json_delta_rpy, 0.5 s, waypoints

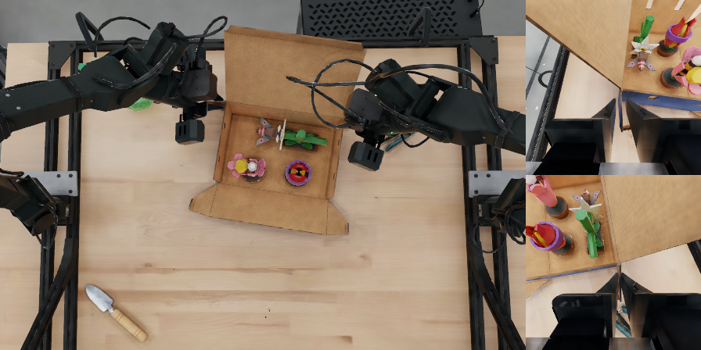R 177 -170 81, 14 42 -90, 95 -31 0, 3. L 220 110 76, -1 -63 -78, -100 0 1, 13. Camera -1 -3 847, 9 2 -100, 0 -100 -2

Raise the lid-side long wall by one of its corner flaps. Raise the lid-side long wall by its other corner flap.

{"right": {"position": {"x": -1.0, "y": -0.4, "z": -1.8}, "rotation": {"roll": -0.2, "pitch": 0.1, "yaw": 0.1}, "grip": 0.00}, "left": {"position": {"x": 1.1, "y": 17.0, "z": 20.1}, "rotation": {"roll": 0.1, "pitch": -0.1, "yaw": -0.5}}}
